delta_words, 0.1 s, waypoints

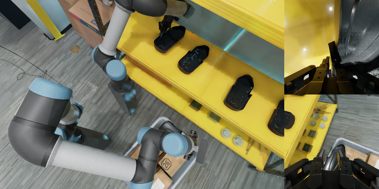R 253 777 -4, 51 86 -1, -30 17 -94, 28. L 155 1004 840, -37 75 -54, 70 -16 -70, 7. Camera 1082, 0 95 31, 100 0 0

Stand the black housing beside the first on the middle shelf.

R left 1 away 1 tipaway 0 open 1 L down 12 tipaway 0 close 7
